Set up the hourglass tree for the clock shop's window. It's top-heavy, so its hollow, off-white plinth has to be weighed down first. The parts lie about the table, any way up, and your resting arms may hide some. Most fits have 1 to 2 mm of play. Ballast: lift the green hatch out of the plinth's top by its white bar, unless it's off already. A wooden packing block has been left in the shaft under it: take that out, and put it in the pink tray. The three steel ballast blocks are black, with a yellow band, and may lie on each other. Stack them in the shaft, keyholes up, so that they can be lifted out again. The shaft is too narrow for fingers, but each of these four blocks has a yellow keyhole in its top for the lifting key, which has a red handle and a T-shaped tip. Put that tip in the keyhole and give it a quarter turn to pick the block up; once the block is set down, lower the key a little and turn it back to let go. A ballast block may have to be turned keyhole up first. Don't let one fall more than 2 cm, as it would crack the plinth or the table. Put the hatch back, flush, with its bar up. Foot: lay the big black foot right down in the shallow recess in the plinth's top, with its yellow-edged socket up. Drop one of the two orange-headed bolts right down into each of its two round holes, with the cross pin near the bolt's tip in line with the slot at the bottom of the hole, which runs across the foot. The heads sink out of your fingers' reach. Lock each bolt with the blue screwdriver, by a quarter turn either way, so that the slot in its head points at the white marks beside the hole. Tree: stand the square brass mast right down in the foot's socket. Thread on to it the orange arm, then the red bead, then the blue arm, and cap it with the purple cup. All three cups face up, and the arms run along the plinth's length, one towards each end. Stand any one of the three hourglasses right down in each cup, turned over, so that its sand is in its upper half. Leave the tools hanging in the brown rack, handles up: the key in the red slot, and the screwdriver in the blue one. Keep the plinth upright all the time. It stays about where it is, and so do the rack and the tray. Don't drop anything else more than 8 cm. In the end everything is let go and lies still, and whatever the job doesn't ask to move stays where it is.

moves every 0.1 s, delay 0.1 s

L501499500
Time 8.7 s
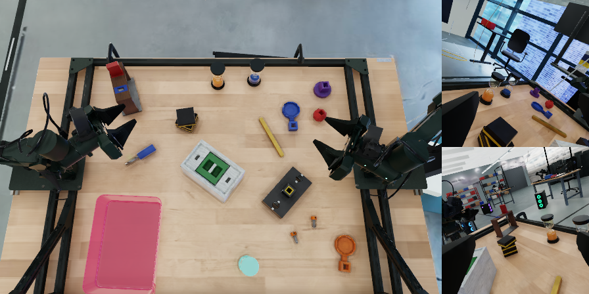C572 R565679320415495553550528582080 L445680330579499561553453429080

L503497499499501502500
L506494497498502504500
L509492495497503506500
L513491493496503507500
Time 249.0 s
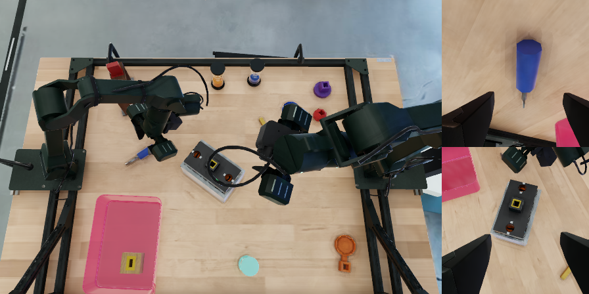C572 R524654294443580519531499595054 L448717320460587470559499419054

L495511496500501500495
L495511496
L495511497
L495511496
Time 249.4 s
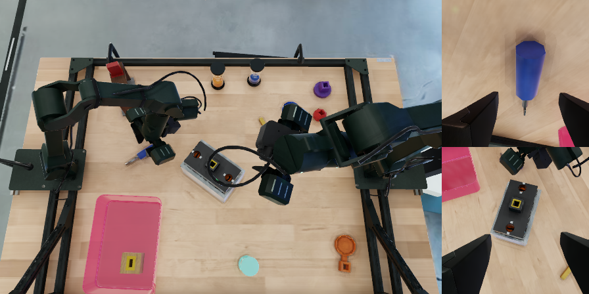C572 R524654294443580519531499595054 L447721319460587470558499418048

L495511496
L495511496500499501500
L496509497
L497507498
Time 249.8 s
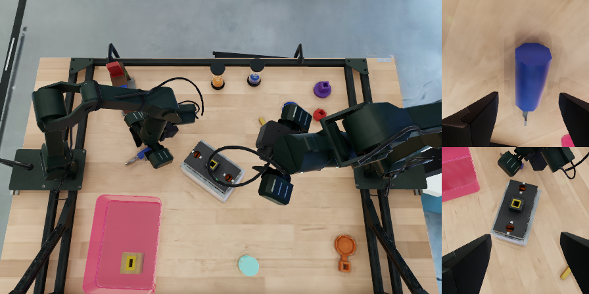C572 R524654294443580519531499595054 L445726317460587470558499419048

L497506498
L498505498
L498503499
hold
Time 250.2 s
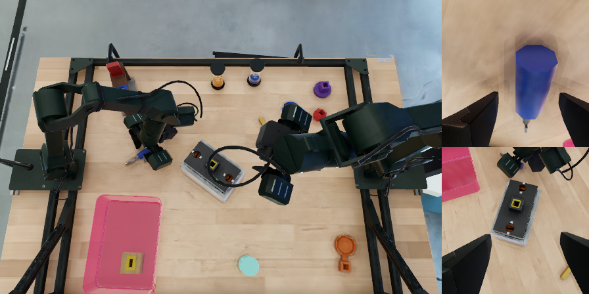C572 R524654294443580519531499595054 L444728316460587470558499419048

L500500500500500500460
L500500500500501500460
L500500500500501500465
L500500500500500500479
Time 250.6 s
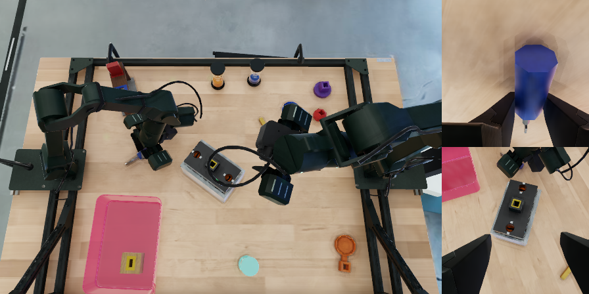C572 R524654294443580519531499595054 L444728316460586470558499419022

L500501500500500500479
L500500500501500500479
L500495500
L500490500
L500488500
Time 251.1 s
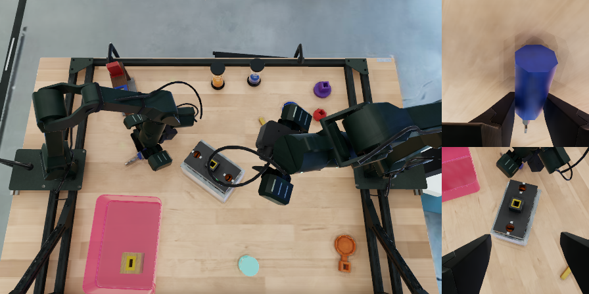C572 R524654294443580519531499595054 L444727316460587470558499419022

L499487500
L499488500
L500487500
L500487500
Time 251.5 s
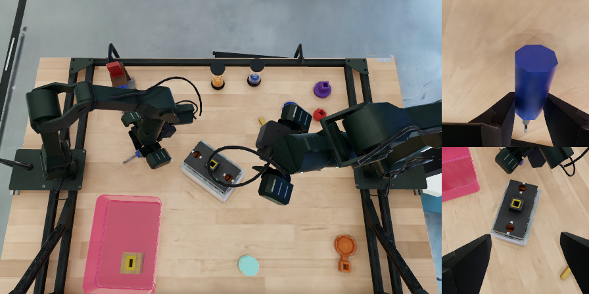C572 R524654294443580519531499595054 L444722316460587470558499419022

L500487500
L500493500
L500498500
hold
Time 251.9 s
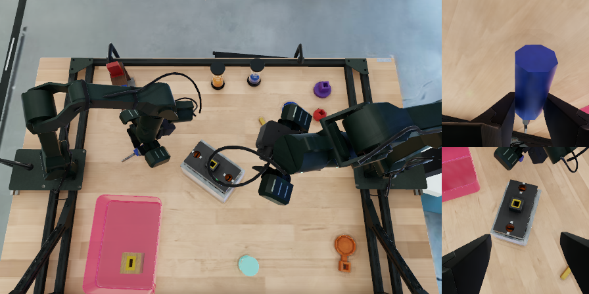C572 R524654294443580519531499595054 L444718316460587470558499419022

hold
L502500503503500498490
L508499511512501493490
L517495522525501486490
L528486530534499478490
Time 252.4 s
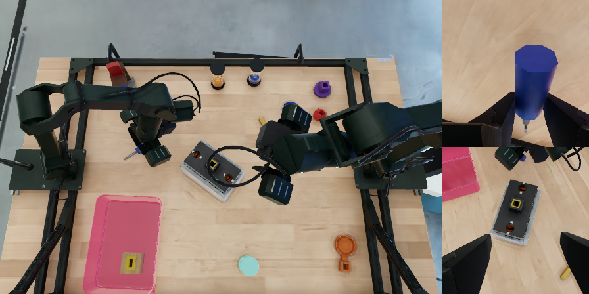C572 R524654294443580519531499595054 L445718318463590476558502418022

L536473533539495471490
L539460533539491465490
L537449529535487462490
L529445522528486463490
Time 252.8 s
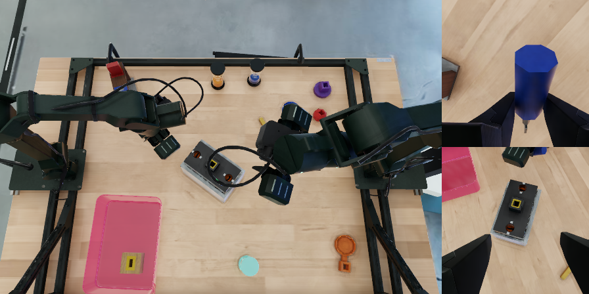C572 R524654294443580519531499595054 L459706331504595531569520430022

L519451514520488469490
L509467508511493480490
L503486503504497492490
L500497501
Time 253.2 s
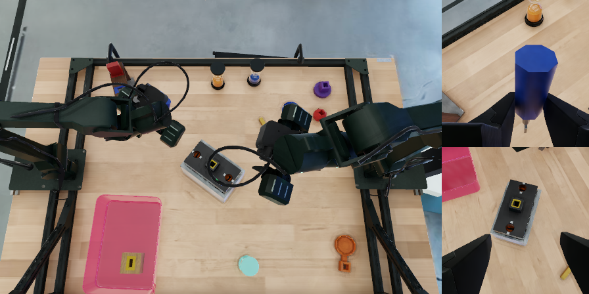C572 R524654294443580519531499595054 L466690336530578555583508444022

hold
hold
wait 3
L506499496502500499490
L520495485506499496490
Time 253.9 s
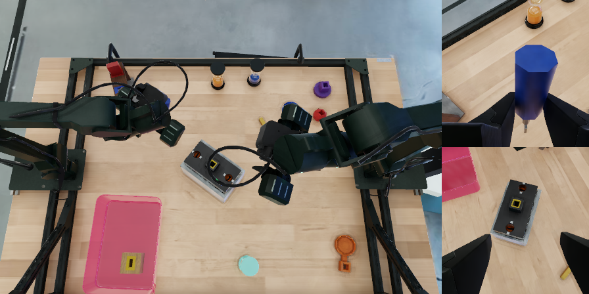C572 R524654294443580519531499595054 L466690336530578555583508444022

L535490469511498492490
L545486454514498487490
L544485443515499483490
L535488444512500483490
